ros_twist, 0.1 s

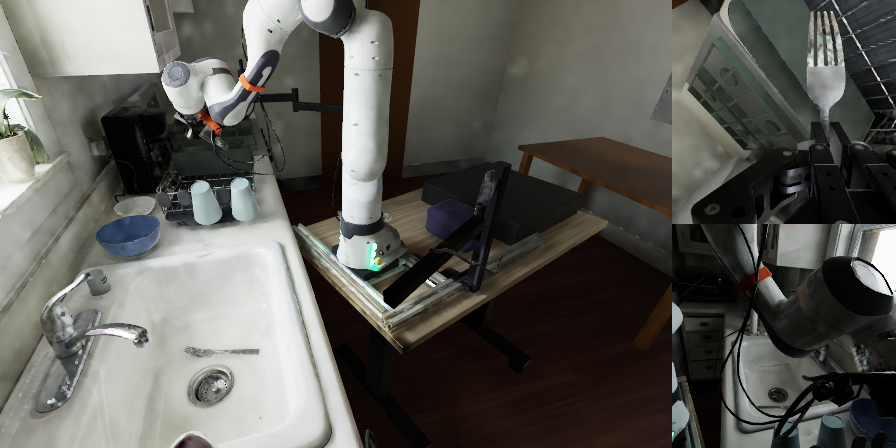R 258 -559 268, -28 -72 -63, 74 25 -62, 10. Camera 541 676 605, -48 -71 -51, -83 56 0

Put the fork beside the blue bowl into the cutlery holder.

twist: {linear: {x: -0.043, y: -0.080, z: -0.006}, angular: {x: -0.23, y: -0.05, z: -0.10}}
gripper: {position: 0.000}
